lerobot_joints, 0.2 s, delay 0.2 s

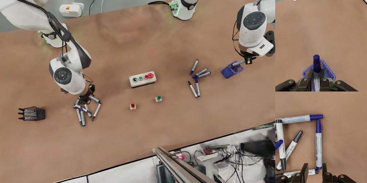R joints 27 21 -8 -120 4 140 150, 554 -331 90, 0 0 -100, -74 67 0, 29. L joints -37 10 38 -124 39 137 -95, 591 637 210, 18 52 -84, 93 -37 -3, 15. Camera 827 -93 951, -26 7 -96, 24 97 0
{"right_j1.pos": 26.8, "right_j2.pos": 20.9, "right_j3.pos": -7.8, "right_j4.pos": -119.7, "right_j5.pos": 3.8, "right_j6.pos": 140.4, "right_j7.pos": 149.5, "right_grip.pos": 34, "left_j1.pos": -37.3, "left_j2.pos": 9.7, "left_j3.pos": 37.6, "left_j4.pos": -123.9, "left_j5.pos": 39.3, "left_j6.pos": 136.6, "left_j7.pos": -94.9, "left_grip.pos": 17}

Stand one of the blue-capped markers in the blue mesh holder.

{"right_j1.pos": 26.9, "right_j2.pos": 21.0, "right_j3.pos": -7.6, "right_j4.pos": -120.1, "right_j5.pos": 4.3, "right_j6.pos": 141.5, "right_j7.pos": 149.8, "right_grip.pos": 34, "left_j1.pos": -37.4, "left_j2.pos": 9.2, "left_j3.pos": 37.9, "left_j4.pos": -124.0, "left_j5.pos": 39.9, "left_j6.pos": 136.7, "left_j7.pos": -96.3, "left_grip.pos": 0}
